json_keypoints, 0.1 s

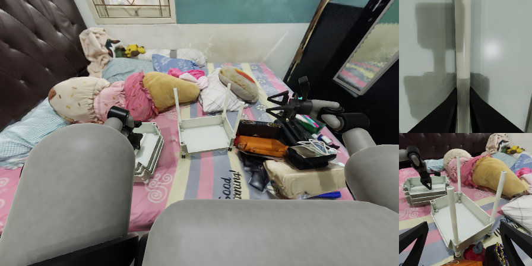R 533 -226 328, 37 91 -15, 93 -38 -1, 89. L 494 390 81, 15 -1 -99, -7 -100 0, 14. Base. Camera 65 61 644, 69 0 -72, 1 -100 0
{"right": {"points": [488.2, -336.1, 346.4, 482.4, -205.6, 328.3, 583.6, -247.0, 327.6]}, "left": {"points": [476.3, 391.8, 199.3, 492.9, 373.1, 80.7, 495.1, 407.2, 80.6]}, "base": [0.0, 0.0, 0.000]}

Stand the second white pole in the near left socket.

{"right": {"points": [488.3, -336.0, 346.3, 482.4, -205.6, 328.0, 583.6, -246.8, 327.5]}, "left": {"points": [470.2, 393.4, 216.7, 496.2, 381.5, 99.7, 497.4, 401.5, 99.7]}, "base": [-0.1, 0.0, 0.000]}
